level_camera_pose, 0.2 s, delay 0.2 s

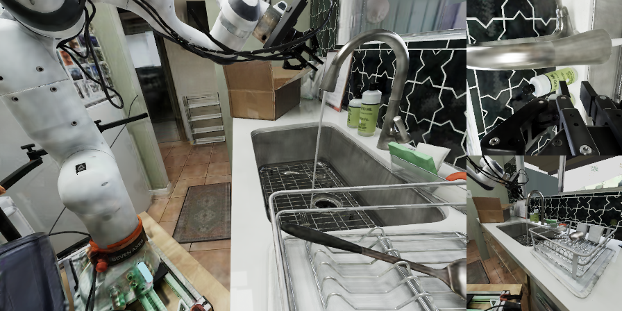R 254 70 728, 76 65 -2, -65 76 3, 20. Camera 626, -5 43 90, 99 12 0
R564517432576565498435576503020

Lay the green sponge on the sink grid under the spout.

R558521411569572499428569499042
